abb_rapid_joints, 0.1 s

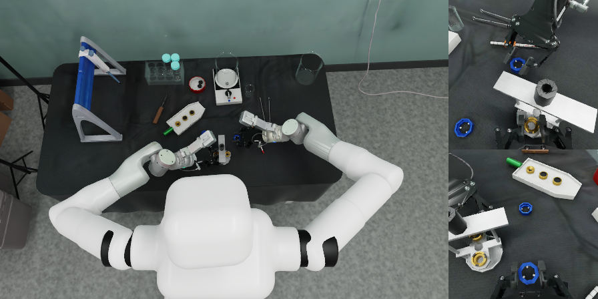R joints 72 50 -108 -88 58 3 29, 436 -70 52, 18 75 -64, 97 -23 1, 28. L joints -26 49 60 -113 -43 33 -9, 369 16 52, 36 -68 -64, -89 -46 0, 21. Camera -42 -16 1229, 34 0 -94, 0 -100 0
T_ROB_R: MoveAbsJ [72.4,49.6,-108.5,-87.5,57.6,2.9,28.5], vmax, fine, tool0;
T_ROB_R: g_MoveTo 28.2;
T_ROB_L: MoveAbsJ [-26.1,48.6,60.4,-112.8,-43.2,33.1,-8.5], vmax, fine, tool0;
T_ROB_L: g_MoveTo 21.2;

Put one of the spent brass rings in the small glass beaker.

T_ROB_R: MoveAbsJ [67.2,45.7,-105.8,-80.1,56.9,1.2,28.6], vmax, fine, tool0;
T_ROB_R: g_MoveTo 17.3;
T_ROB_L: MoveAbsJ [-26.2,48.9,59.8,-113.6,-44.3,33.9,-8.6], vmax, fine, tool0;
T_ROB_L: g_MoveTo 14.7;
